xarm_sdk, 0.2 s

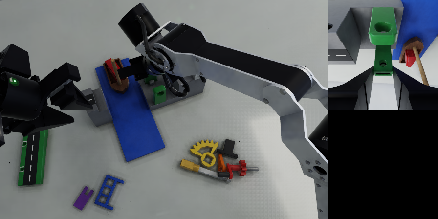R 475 -45 105, 52 8 -85, -15 99 0, 32. L 316 106 241, 7 -51 -86, -11 85 -51, 45. Camera 109 2 636, 41 -9 -91, -22 -98 0
right.set_servo_cartesian([475.3, -44.7, 104.9, -179.9, 32.0, -171.4])
right.set_gripper_position(309)
left.set_servo_cartesian([315.8, 105.8, 241.5, -149.2, 0.2, -172.3])
left.set_gripper_position(432)

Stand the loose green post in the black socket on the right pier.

right.set_servo_cartesian([474.7, -46.2, 102.4, -180.6, 31.6, -171.3])
right.set_gripper_position(0)
left.set_servo_cartesian([315.7, 106.0, 241.7, -149.2, 0.1, -172.3])
left.set_gripper_position(441)
